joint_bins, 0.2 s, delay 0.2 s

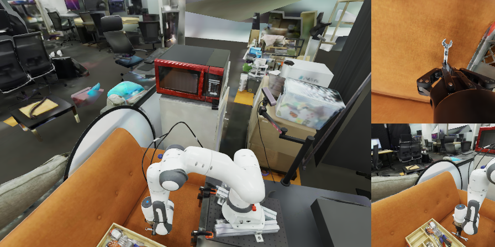R joints 7 72 0 -111 -1 178 2, 451 58 88, -8 -1 -100, -7 100 0, 11. Camera 166 554 1416, 16 -77 -62, -98 -20 0

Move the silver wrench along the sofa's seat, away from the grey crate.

128 128 128 128 128 128 128 0
